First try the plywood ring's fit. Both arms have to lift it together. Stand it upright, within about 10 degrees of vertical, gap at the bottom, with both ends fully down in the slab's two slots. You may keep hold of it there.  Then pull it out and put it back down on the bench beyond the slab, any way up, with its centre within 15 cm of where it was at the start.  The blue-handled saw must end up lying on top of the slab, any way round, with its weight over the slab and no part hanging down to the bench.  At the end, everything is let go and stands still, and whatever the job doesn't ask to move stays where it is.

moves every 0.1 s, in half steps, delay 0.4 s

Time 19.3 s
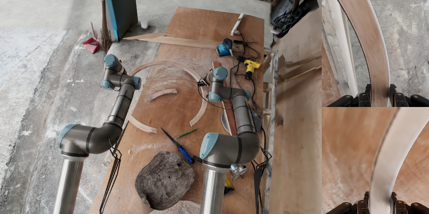C558 R574771469487587547404500473037 L438768477511593534408496538033

R483346444539488508490 L484294361507480525490
R479356436539486510490 L482304345505478524490
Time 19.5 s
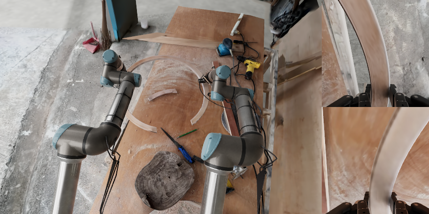C558 R573757468485583554404501472037 L437751473506592539407491536033

R476368428539484510490 L480320329505476524490
R473378423537484510490 L481332319505474522490
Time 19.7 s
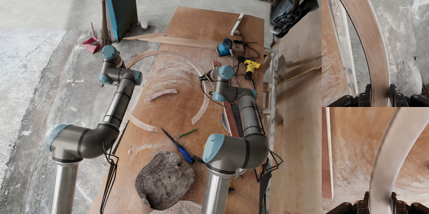C558 R573747466483578560404502471037 L436738467500591540407485533033

R472388415538484512490 L482344307505472522490
R469398409536484512490 L483354301506472521490
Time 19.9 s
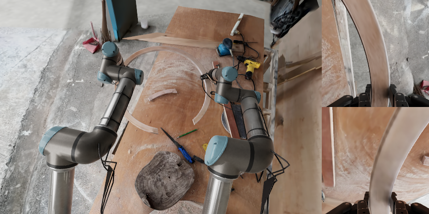C558 R571739462479572566405502468037 L436726459493591541406480528033

R471406405536484514490 L486362294506470521490
R470410401536484514490 L490368290506470519490
